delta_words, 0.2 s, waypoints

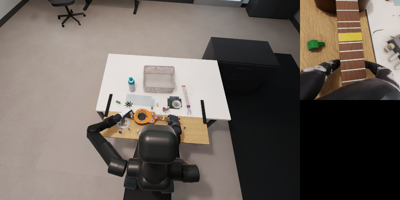R 183 1245 537, -47 85 24, 22 -16 96, 32, tips -17 92 168, -16 147 178, -33 104 137, -39 104 115, -53 104 115. L -130 1251 582, 90 39 -21, 15 16 97, 7, tips 42 114 145, 40 153 143, 50 116 106, 63 116 91, 86 113 82. Camera 1286, 2 86 52, 100 -2 0

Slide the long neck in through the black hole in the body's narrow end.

R left 8 up 1 away 1 tipaway 0 close 16t500499500i500500500 L close 2t500500500i500500500l500500500
